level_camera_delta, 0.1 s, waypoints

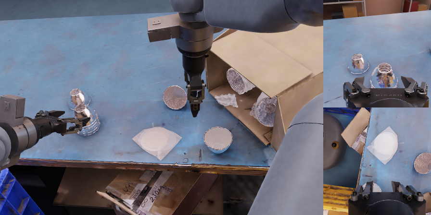R -1 589 560, -7 100 0, -5 0 100, 41. L -323 651 628, 31 58 76, 92 0 -38, 83. Camera 719, -10 72 69, 99 13 0

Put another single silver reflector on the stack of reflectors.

R500500500500500499499 L477474477500501500506
